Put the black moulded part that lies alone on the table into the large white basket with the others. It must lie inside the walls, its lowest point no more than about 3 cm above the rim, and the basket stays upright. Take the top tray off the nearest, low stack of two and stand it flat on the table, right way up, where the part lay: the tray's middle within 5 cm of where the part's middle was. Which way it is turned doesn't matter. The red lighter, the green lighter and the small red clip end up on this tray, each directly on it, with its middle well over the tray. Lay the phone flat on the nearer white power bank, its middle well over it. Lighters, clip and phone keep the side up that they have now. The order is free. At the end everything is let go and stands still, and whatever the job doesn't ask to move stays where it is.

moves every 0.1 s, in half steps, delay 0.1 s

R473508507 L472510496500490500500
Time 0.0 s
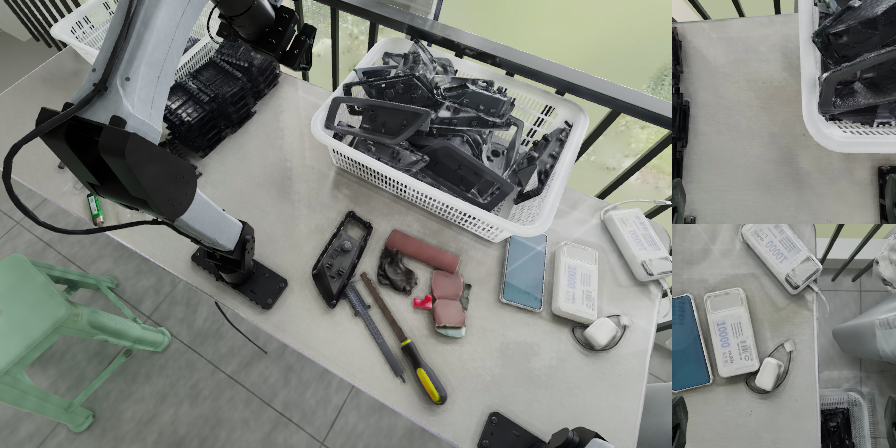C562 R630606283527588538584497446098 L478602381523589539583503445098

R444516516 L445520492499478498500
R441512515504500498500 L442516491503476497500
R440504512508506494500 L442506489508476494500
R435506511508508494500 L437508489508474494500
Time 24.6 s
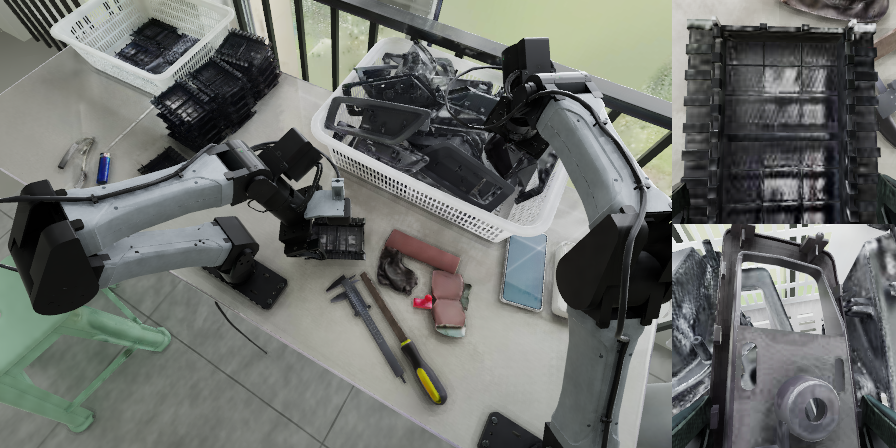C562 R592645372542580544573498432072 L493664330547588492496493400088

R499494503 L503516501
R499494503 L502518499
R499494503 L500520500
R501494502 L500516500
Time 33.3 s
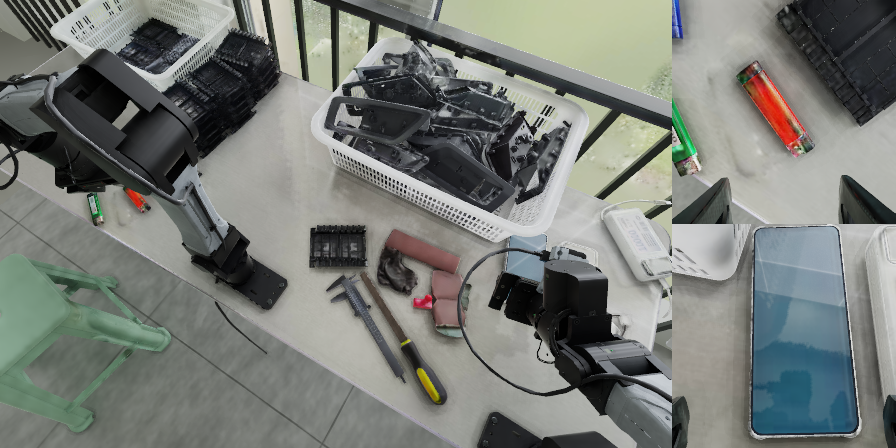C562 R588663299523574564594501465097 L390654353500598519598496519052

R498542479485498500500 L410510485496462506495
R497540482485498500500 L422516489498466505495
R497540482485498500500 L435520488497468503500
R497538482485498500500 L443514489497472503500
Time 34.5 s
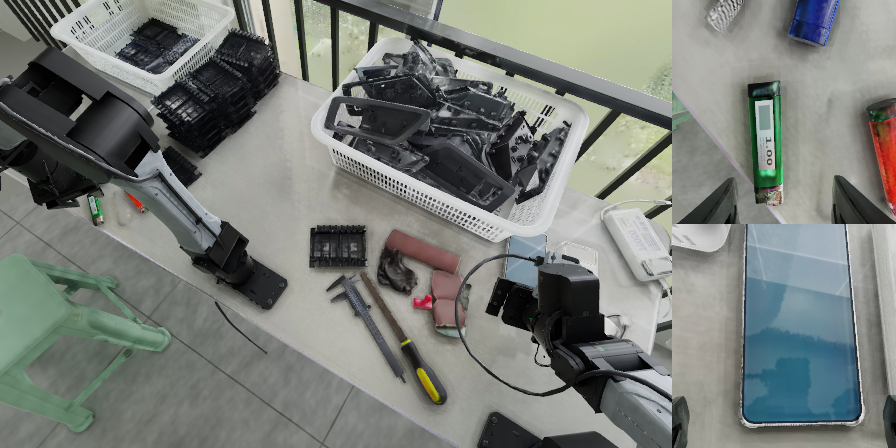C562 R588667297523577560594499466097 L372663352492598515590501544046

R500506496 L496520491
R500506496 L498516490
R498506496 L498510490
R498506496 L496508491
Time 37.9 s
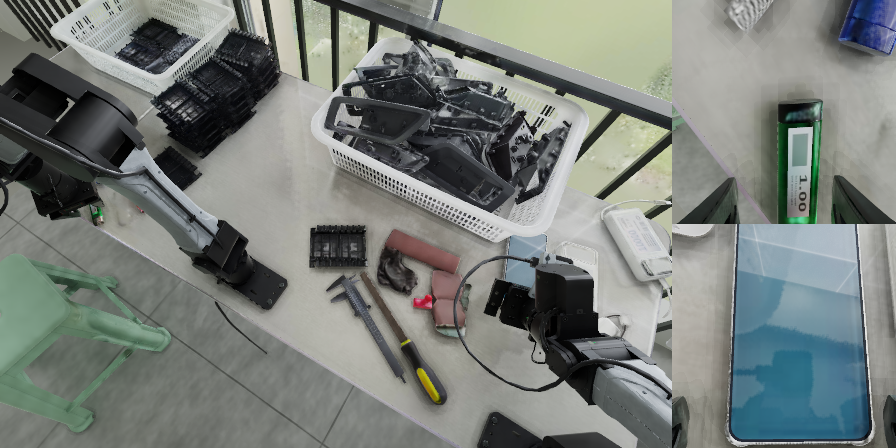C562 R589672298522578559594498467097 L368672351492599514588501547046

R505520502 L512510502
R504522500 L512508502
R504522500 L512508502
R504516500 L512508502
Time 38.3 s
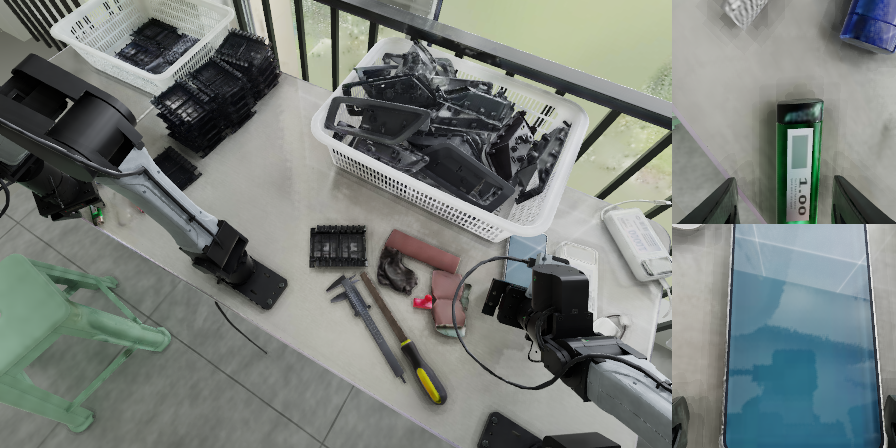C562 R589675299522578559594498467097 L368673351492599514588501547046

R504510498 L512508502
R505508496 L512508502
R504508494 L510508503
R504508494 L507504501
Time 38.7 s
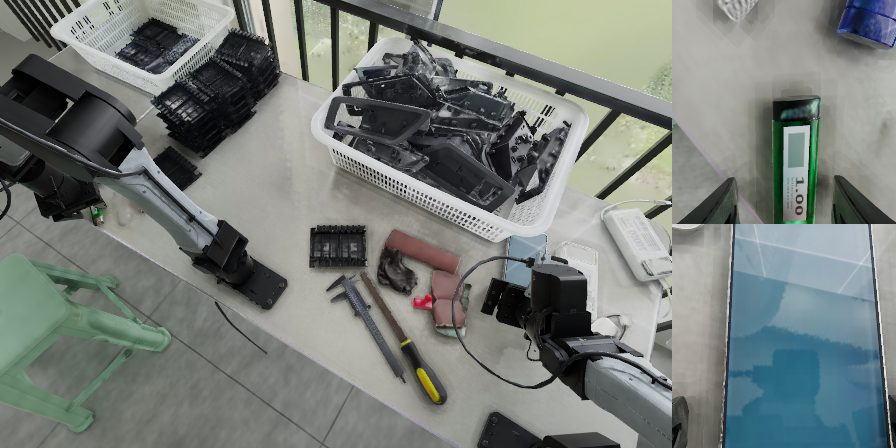C562 R589676300522578559594499467097 L369673351493599514589500546046

R504508494 L505502502
R504508494 L503502503
R502508495 L503502503
R502508495
R502508495
R502508495
R504508494
R502508495
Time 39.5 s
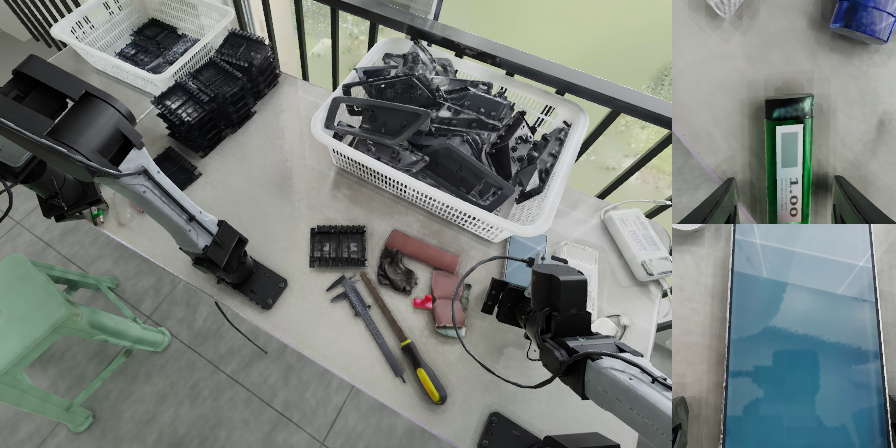C562 R589676300522577559594499467097 L370674351493599515589499545046

R502508495
R502508495
R510506492496500500489
R515506489496500500489
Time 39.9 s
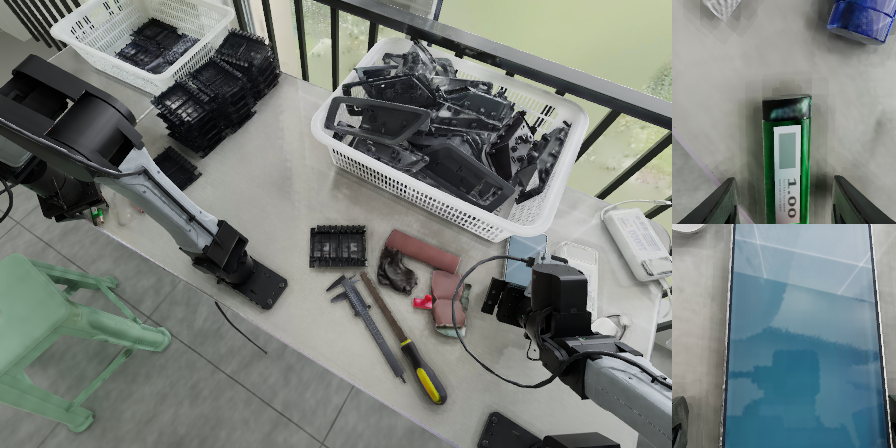C562 R590676300522577559594499467092 L370674351493599515589499545046

R511506489496500500495
R504506490
R503506490496500500460 L500500500500500500460
R503506490496500500460 L500500500500500500460
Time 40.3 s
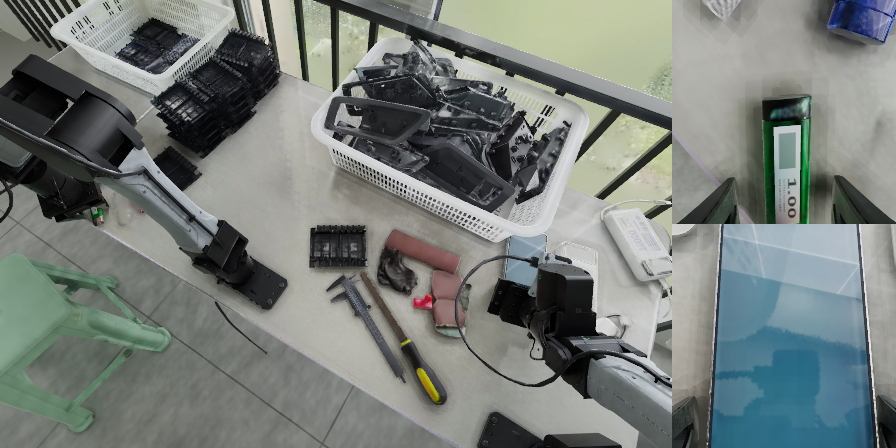C562 R591676300522577559594499467076 L370674351493599515589499545023

R501506491497500499460 L500500500500500500478
R501506491497500499460 L500500500500500500483
R502506488496500500460 L500500500500500500483
R502506488 L500500500500500500483
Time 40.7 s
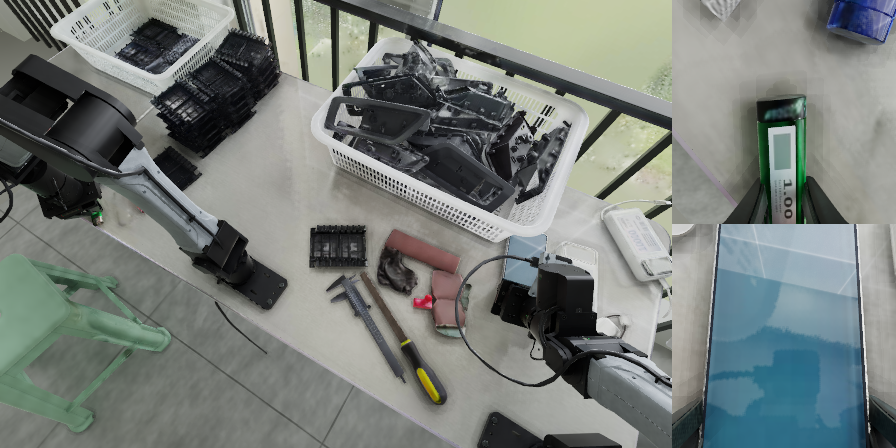C562 R591676300522577559594499467076 L370674351493599515589499545019

R501482493501502497490 L496476502
R504460494506504498490 L494454502
R507438497511506495490 L520430511501504502490
R511420506519506494490 L540406523504508509490
R518412517524508495490 L554408527503510514490
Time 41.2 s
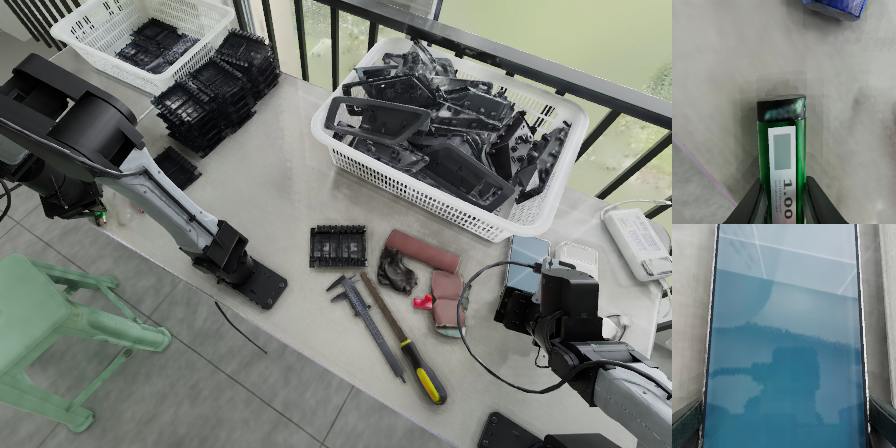C562 R591674294523580555594497466076 L375669351499599513590495544019

R523406525526508494490 L567426526505508513490
R530406526524508495490 L582456516502506506490
R526412532524506495490 L566474508
R537412528523504497490 L564474508499500503490
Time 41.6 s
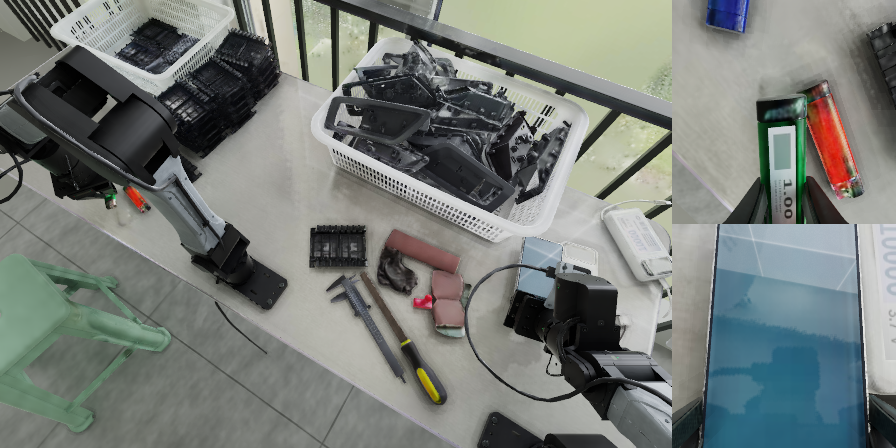C562 R594669293525579556593496464076 L386661355496599515593498537019

R551414518517502499490 L569476510499500503490
R559412512515500500490 L582476510499502503490
R540414523519494499490 L561478505
R534426525518490497490 L561480505500498504490
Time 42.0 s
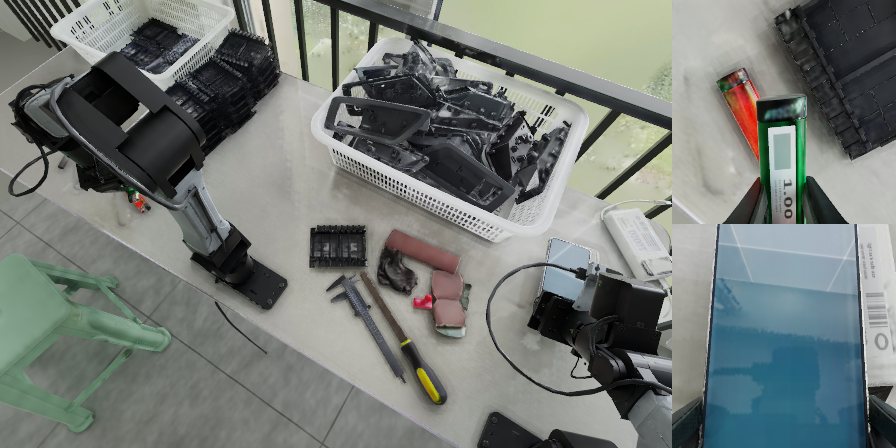C562 R603665289527581553591497458076 L398659357497599516595498532019

R536440520516488498490 L569484504500498504490
R546448511514490498490 L580482506500500504490
R535448518516490498490 L560484504
R518456529517488495490 L560486504497496503490
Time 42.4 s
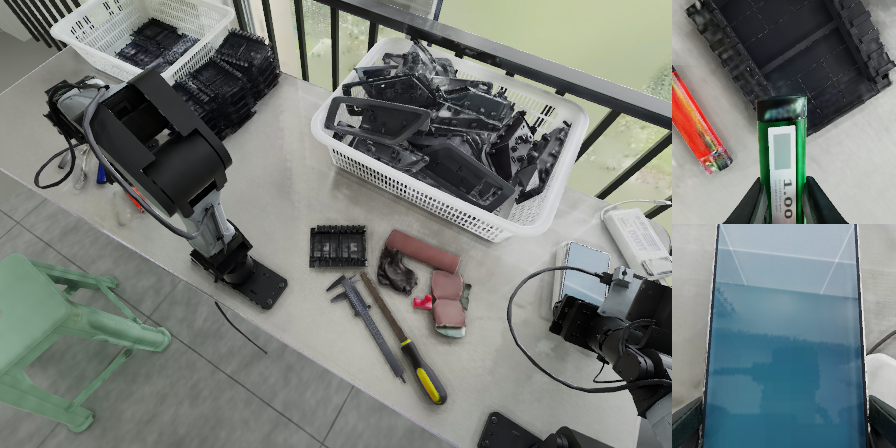C562 R609664286526582552590498457076 L409658359497599517596498528019

R506466536517488495490 L568490502497496503490
R509478537517492495490 L579488502497498503490
R508482529516494496490 L556488499500494504490
R503484518510496498490 L554488499500492504490
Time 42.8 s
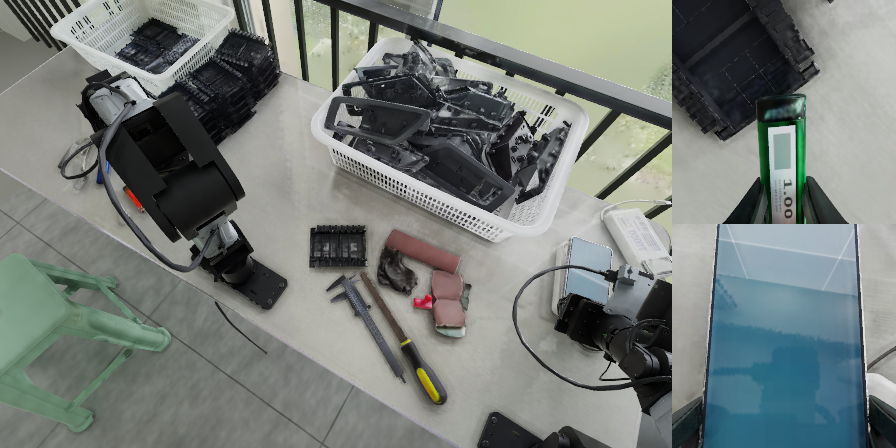C562 R611665289525579556592499461076 L423657361498599516597498523019

R502480514510498498490 L565490499500494504490
R502474516512498497490 L579490502499496503490
R502474516512498497490 L556490499500492504490
R503472518512498497490 L553490498500490504490
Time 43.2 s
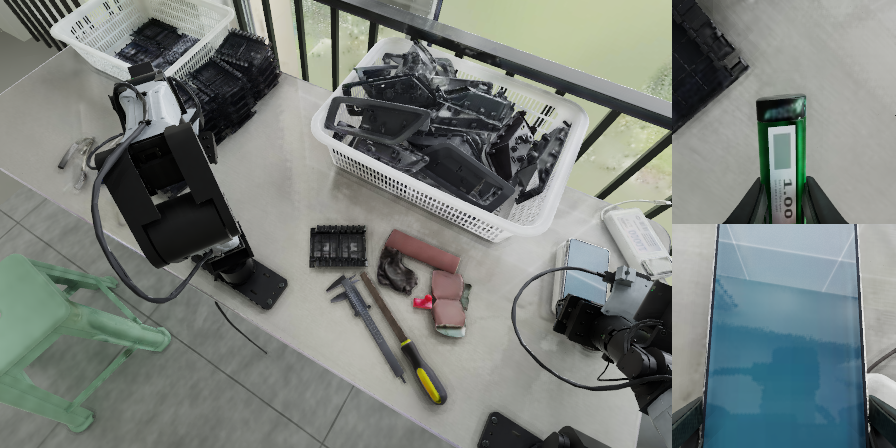C562 R611666288524580555592499461076 L435657363499599517598498518019

R503472518512498497490 L561490496500490504490
R503472518512498497490 L573490498500492504490
R503472518512498497490 L550490497500490504490
R503472518512498497490 L548490495500488504490
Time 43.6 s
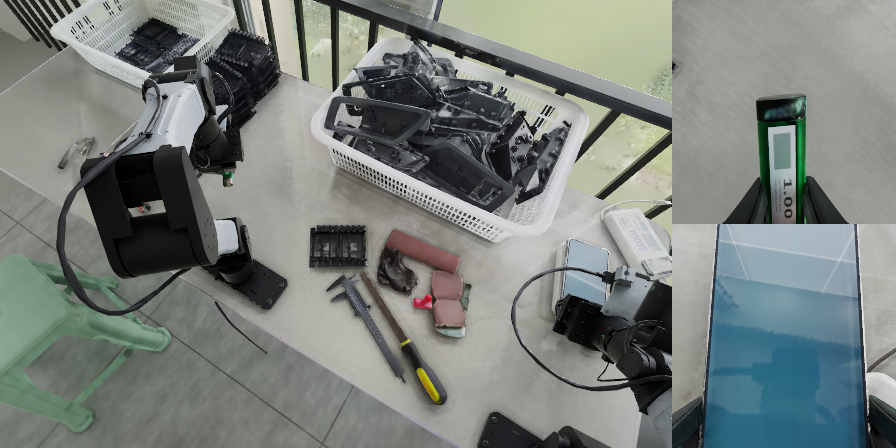C562 R611666288524580555592499461076 L447656364500599515599498513019

R503472518512498497490 L556488494502490506490
R505472517511498495490 L570486497502492506490
R506474515509500496490 L547486498504488505490
R505478511507500497490 L546482496504486505490
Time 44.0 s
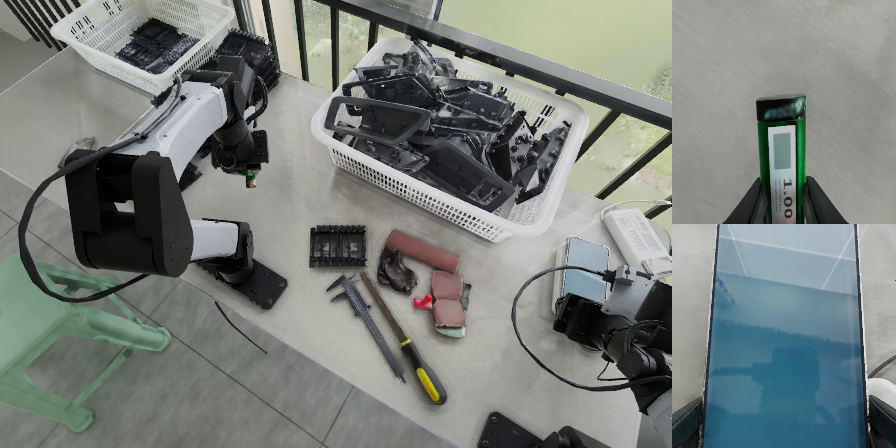C562 R610665289523579557592500462076 L458656363500599514600499509019

R505480511506500498490 L554478495505490507490
R505480511506500498490 L569474493506492504490
R505480511507500497490 L549470504510488503490
R505480511507500497490 L549468497512488502490
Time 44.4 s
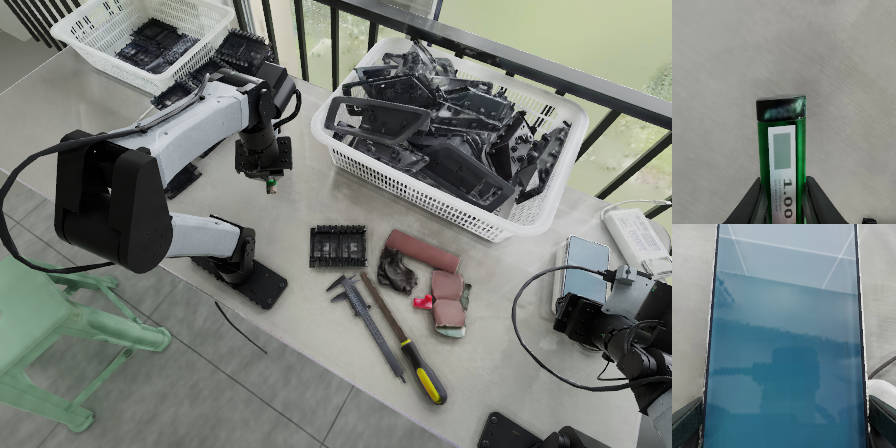C562 R611665289523579557593500462076 L470656359499599512600500506019

R505480511506500498490 L554466484510490503490
R504480509506500498490 L564466476510492503490
R504480509506500498490 L547468489512488502490
R504480509506500498490 L545468484513488499490
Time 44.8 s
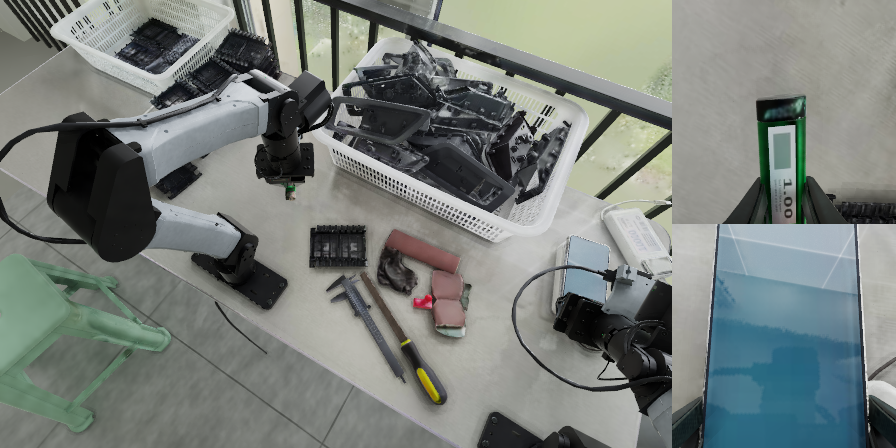C562 R611665289523579557593500462076 L479655354498599512600502502019

R504480509506500498490 L550468473513490499490
R505480511506500498490 L561468464513494499490
R504482509 L547470478512490497490
R506482508 L545470477512488497490
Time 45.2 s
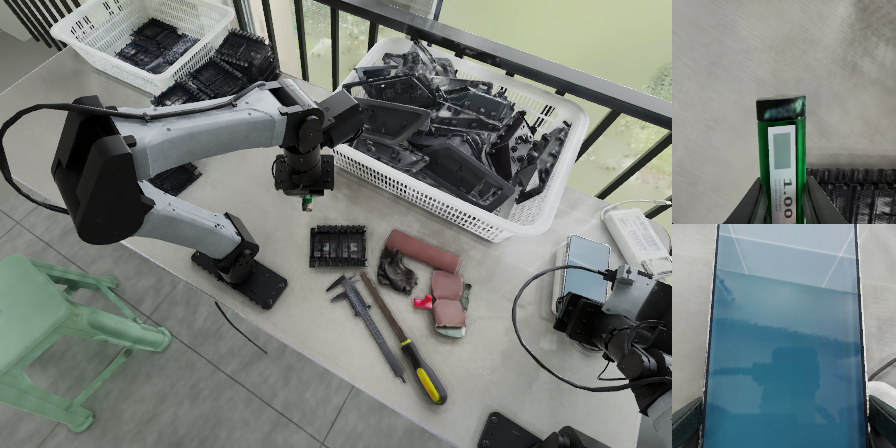C562 R611665290524578557593500462076 L489654346498599512600502498019

R506482508 L550470469512490497490
R506482508 L559470459512494497490
R504484509 L545474473511492495490
R504484509 L547482472510490494490
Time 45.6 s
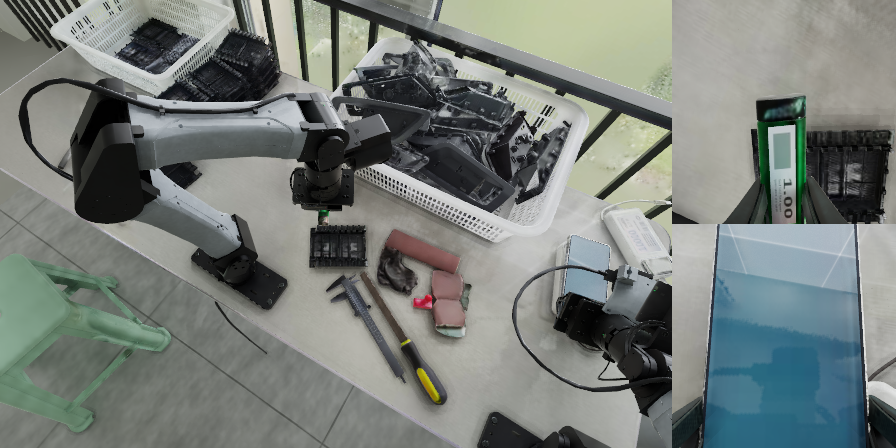C562 R611664290524578558593500462076 L497653337497599513600504495019

R503486507 L554490467511492495490
R503488507 L563496459509496496490
R503488507 L551492472510494494490
R503488507 L543502489511492489490
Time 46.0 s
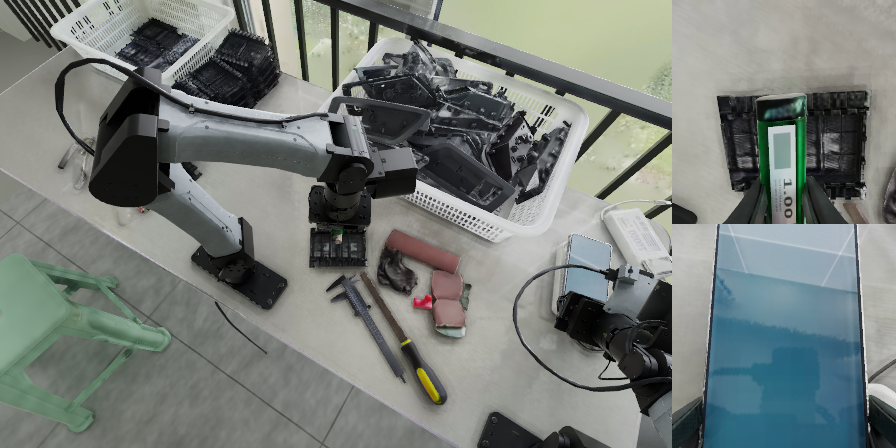C562 R611664290524578558593500462076 L503656329494599513599507493019

R503488507 L537512500511492489490
R503488507 L529520501510496494490
R502490506 L515526500508498499490
R501494502 L503516503507496501490
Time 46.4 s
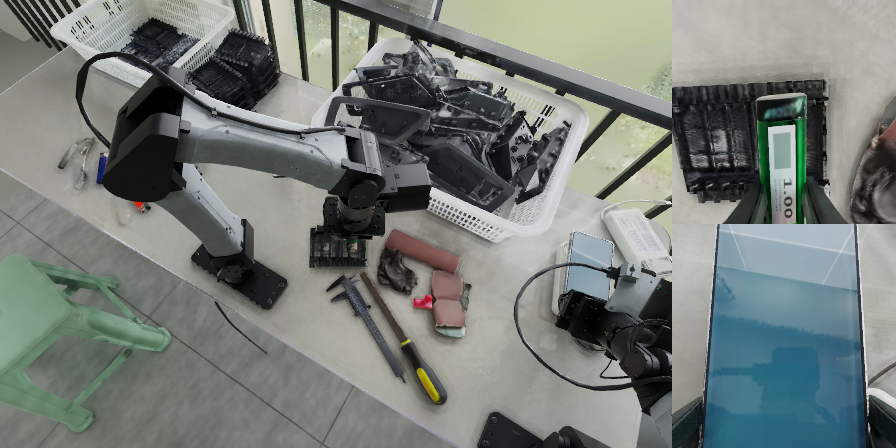C562 R611663291524577559593500462076 L509659327499599514600502493019

L499514509507496501490
L501514508509496501490
L499516509509496501490
L497514510507496501490
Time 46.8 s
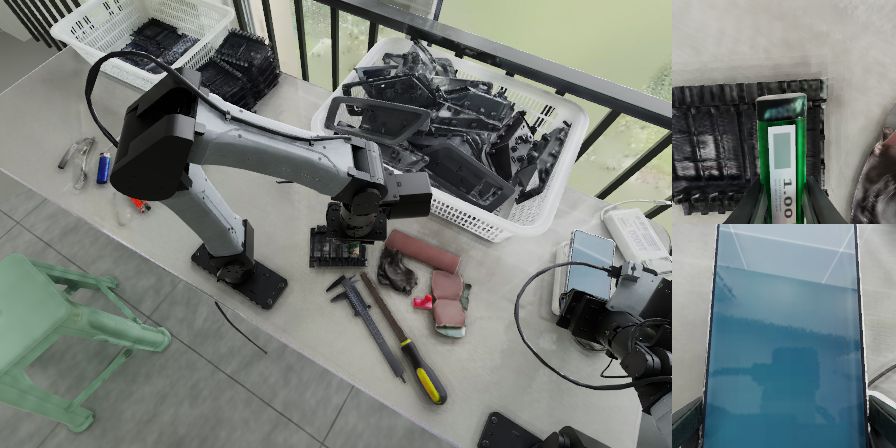C562 R611663291524577559593500462076 L509663327499599514600502493019

L498512512509496501490
L500512511509496501490
L498512512509496501490
L497506510509496501490
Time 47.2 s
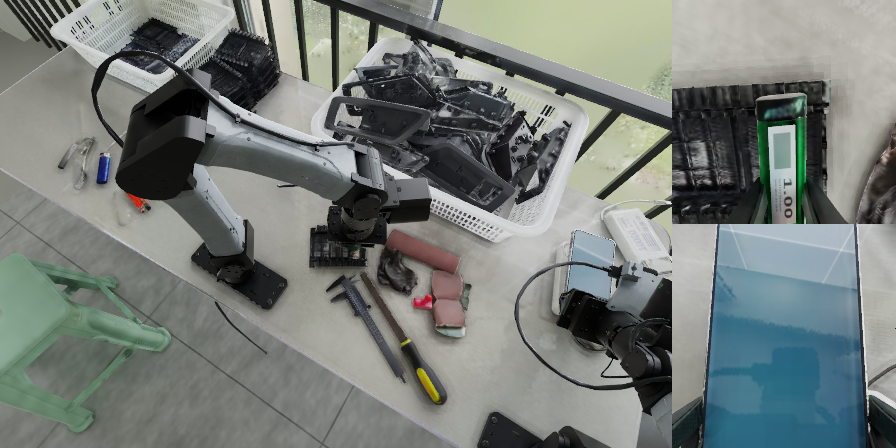C562 R611663291524577559593500462076 L510665327499599514600502493019

L497500510508496499490
L498498512508496499490
L498496512508498499490
L498494512508498499490
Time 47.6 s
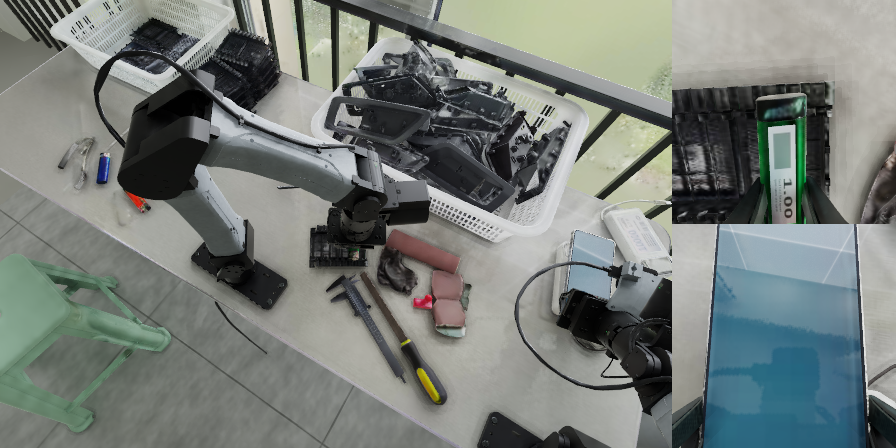C562 R611663291524577559593500462076 L509666327499599514600502494019

L500494511508498499490
L500494511508496499490
L500494511508496499490
L500494511508498499490
L500494511508498499490
L500494511508498499490
L500494511508496499490
L500494511508496499490
L499496509506498500490
L499496507506498500490
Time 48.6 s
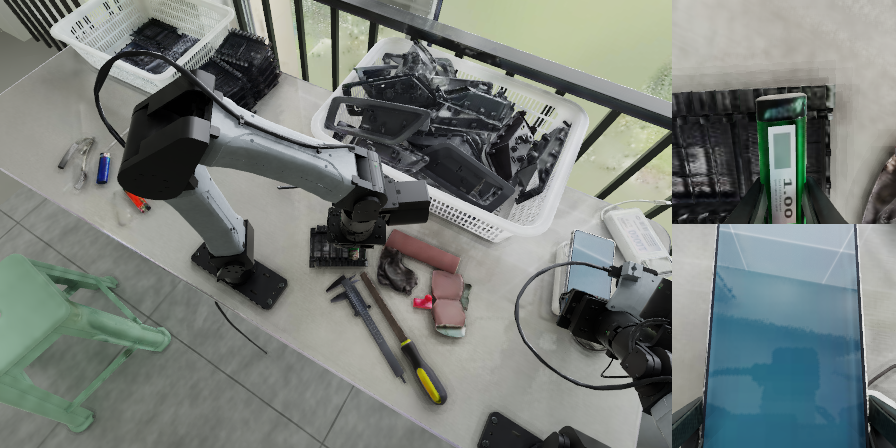C562 R611663291524577559593500462076 L509666327498599515600503494019

L499496507506498500490
L499496507
L500496506
L500496506
L500496504
L500496504
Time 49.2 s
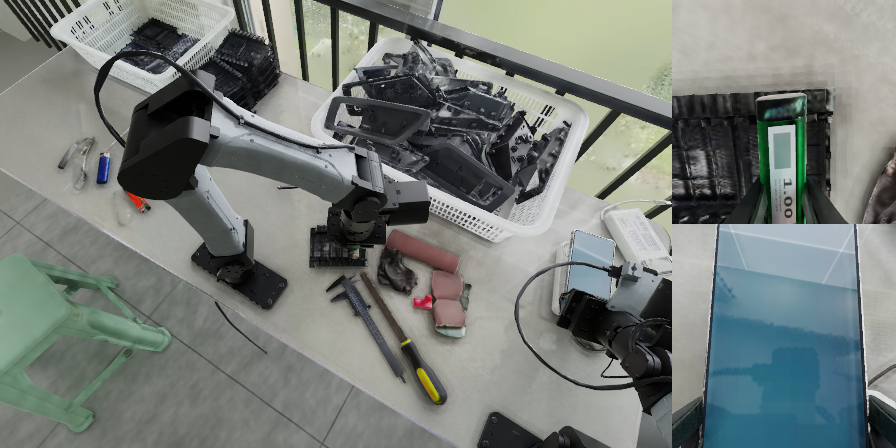C562 R611663291524577559593500462076 L509666328498599516600503494019

L500496504
L500496504
L500496504
L500496504
L501496502
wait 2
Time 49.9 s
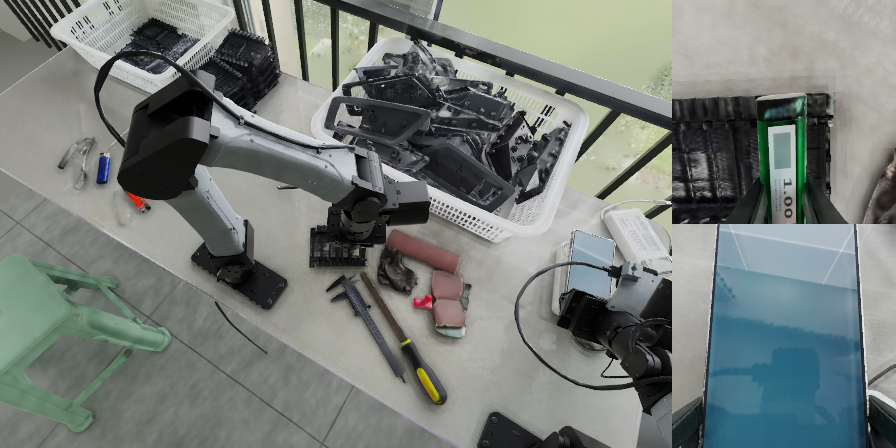C562 R611663291524577559593500462076 L509666328498598518600503495019

hold
hold
R503514501 L504504498499498498490
R505528502 L506510498499494498490
R505542502497500499490 L507518495499494498490
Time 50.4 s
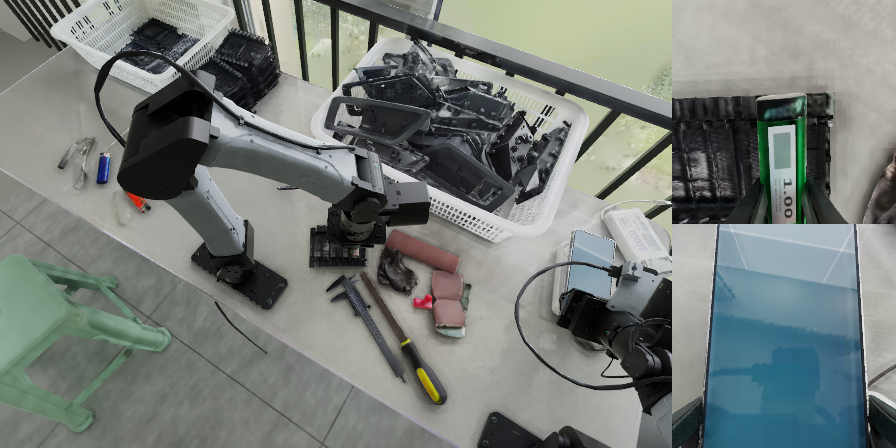C562 R612661292525575561593500462076 L510666328499598518600502496019

R501564491490500502490 L504524494500492500490
R494566481486500503490 L498520494499494503490
R493554477486500503490 L495514498
R493540479490500502520 L497508499499498503529
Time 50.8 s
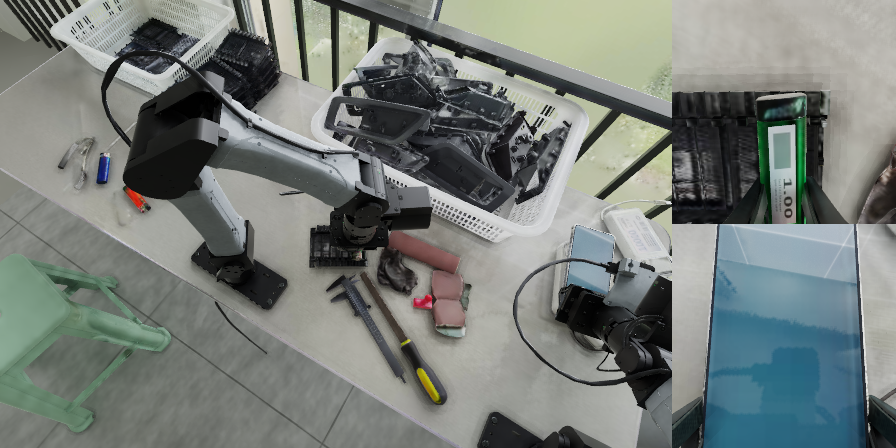C562 R613665294525575561593499462076 L511668327499598518600501499019

R494534481490500502520 L497508499499498503529
R494536481491500504517 L497508499499500503521
R493540477489500505500 L497508499
R493540477489500505500 L497508499
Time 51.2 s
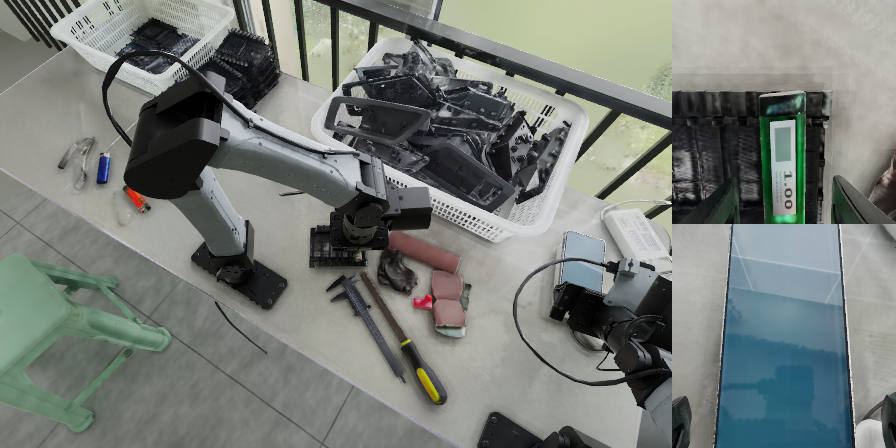C562 R613664294526574562593499463095 L511668327499598518600501499046

R493540477489502505500 L497508499
R494516481489502505500 L502482499
R498490484489502505500 L507458501499498503500
R499450487491502504500 L493430520499492498500
R504416494 L484412539501484491500
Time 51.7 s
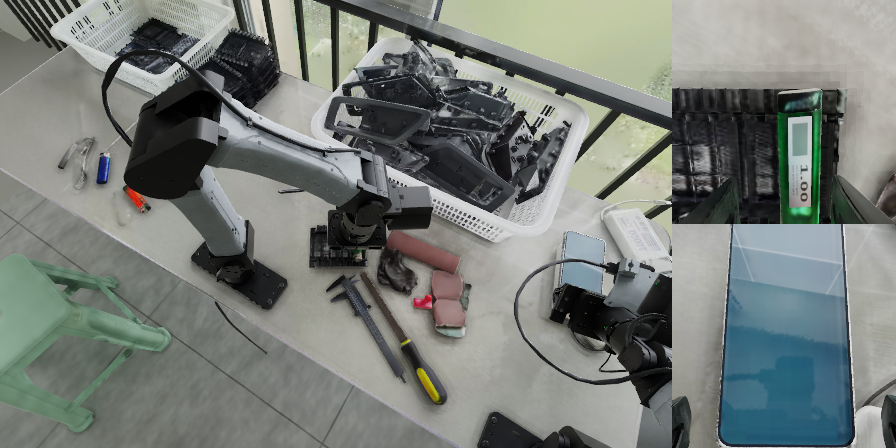C562 R612661293524577559593499463095 L509664327494598518600506499046

R504424494 L462424550500482489500
R506442493 L457442554501484487500
R504460490493502503500 L450458553501488491500
R502482488493500503500 L459476536
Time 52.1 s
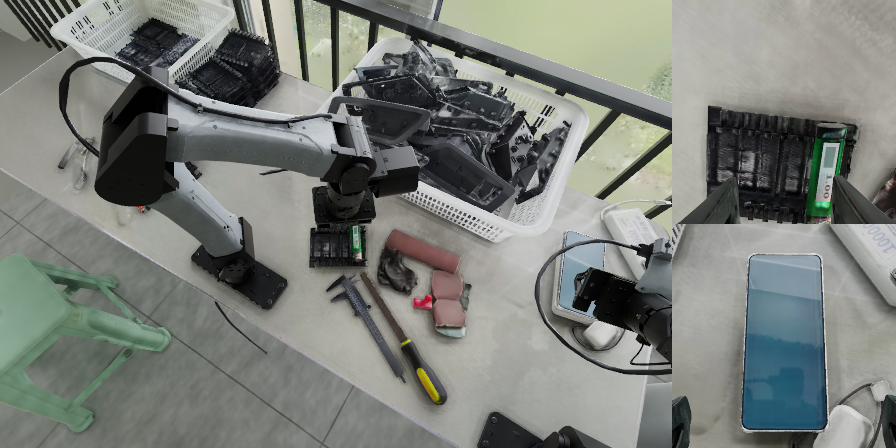C562 R613645293525576560593499462095 L501654336497598518599501513046

R501500493494500502500 L447488535498498501500
R498520490493500503500 L435494537499496503500
R498524490491500504500 L422494543499492503500
R498524490491500504500 L445494529
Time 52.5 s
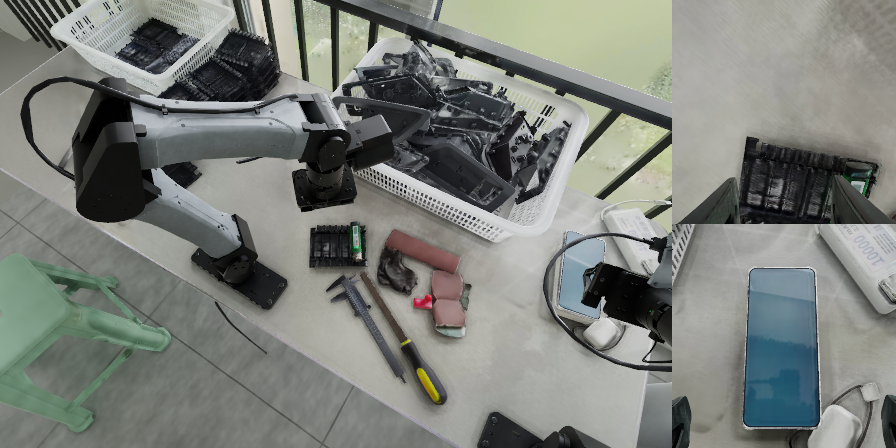C562 R613643293526575561593499462095 L492652343496598518598500520046

R498524490491500504500 L444496527496500502500
R498522490491500504500 L434498529496498502500
R498524490491500504500 L421498535496496502500
R500520494493500503500 L444498521
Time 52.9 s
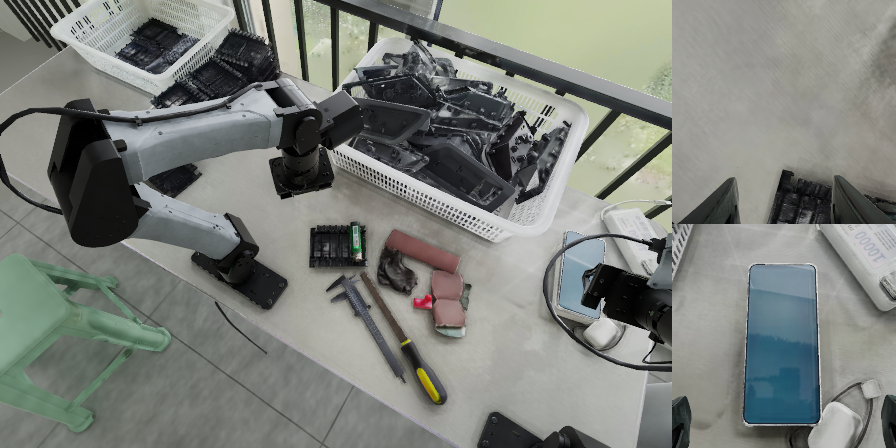C562 R613643293525576560593499463095 L482652350494598518596500528046

R500520494494500502500 L443500515496502502500
R500520494494500502500 L434500514494500500500
R500520494494500502500 L421498519496496500500
R500520494493502503500 L444498512
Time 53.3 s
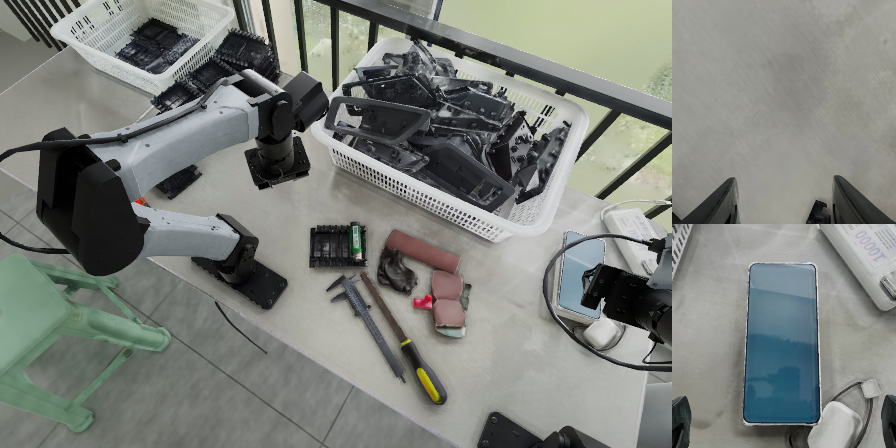C562 R613643293525576560593498463095 L471651355492598518593501536046

R500520494494502502500 L445500508496506500500
R500520494494502502500 L435502505495502498500
R500520494494502502500 L423500508495498498500
R500520494494502502500 L449500502495504498500
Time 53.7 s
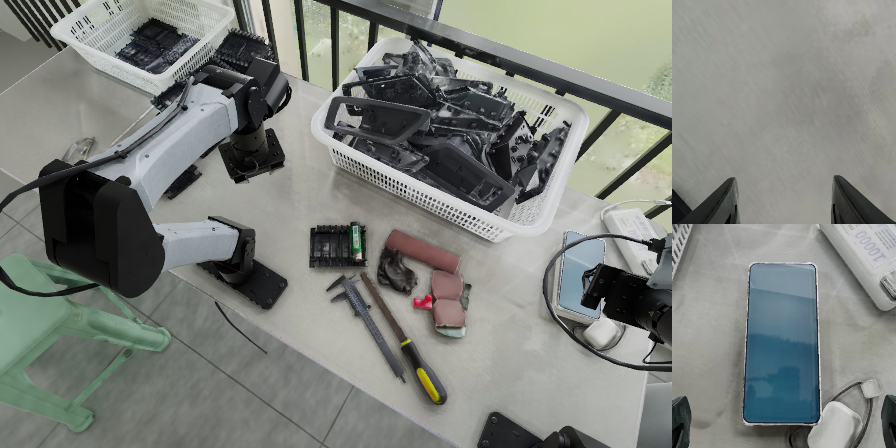C562 R613643293525576560593498463095 L459651357491598516590502543046

R500520494494502502500 L449500502497508497500
R500520494494502502500 L440500501498504496500
R500518494495500504500 L426498504499500498500
R500518494495500504500 L452498505501506497500
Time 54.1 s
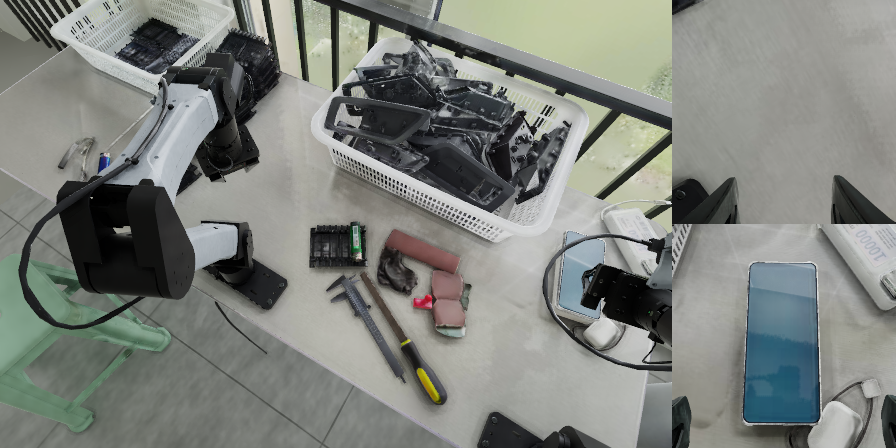C562 R613644293525577559593499463095 L447651358489599514587503548046

R498512496 L450498505500506496500
R498510496 L440496505500502496500
R498510496 L425496507501500497500
R498510496 L448490511505506496500
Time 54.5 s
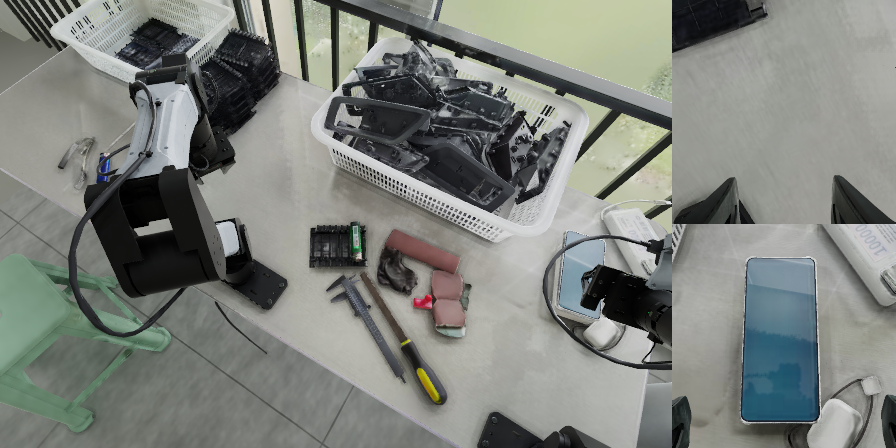C562 R613644293525577559593499462095 L436652357489599510584504554046

R498508496 L447486513506506498500
R498508496 L435480516510502498500
R498508496 L420478516511498500500
R498508496 L441480515509504501500
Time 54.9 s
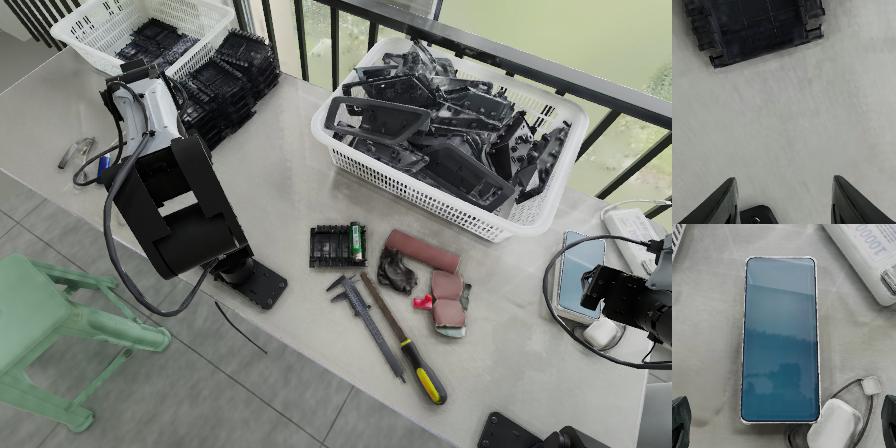C562 R613644293525577559593499462095 L425652356489599508581504559046

R498508496 L440482516509504501500
R497508497 L429484516511500500500
R497506497 L413484514511496500500
R497504497 L437482515509500501500
